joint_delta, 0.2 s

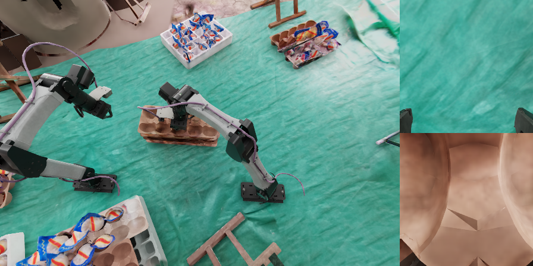R joints 53 131 128 -75 -8 -34, 270 10 148, 0 25 -97, 100 -2 0, 50. L joints -12 87 84 -79 1 9, 282 339 204, 12 -5 -99, -34 -94 0, 66. Camera -67 -127 888, 37 4 -93, 6 -100 -2

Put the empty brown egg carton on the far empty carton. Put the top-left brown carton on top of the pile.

R498501506491501493501 L500500500500500500501
